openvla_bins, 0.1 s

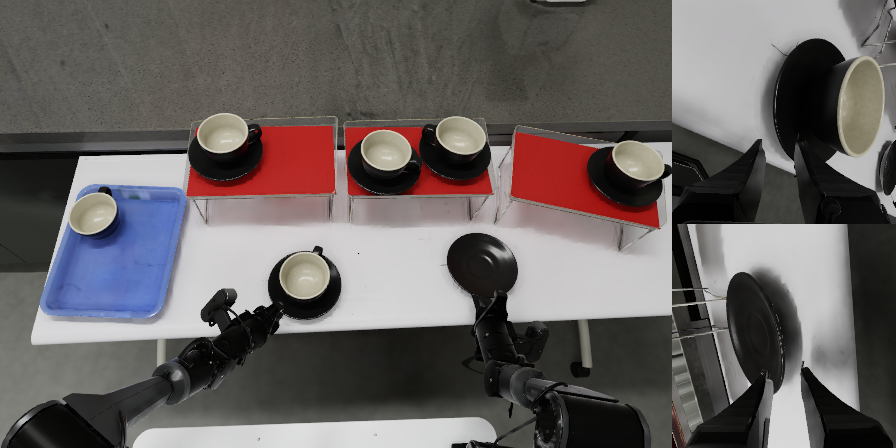R 308 171 935, 11 -41 91, -12 90 42, 22. L -127 187 895, 35 -14 93, 64 -68 -35, 22. Camera 936, 3 -48 -88

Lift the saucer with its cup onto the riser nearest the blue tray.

128 128 128 128 128 128 59 127 129 129 129 131 122 57
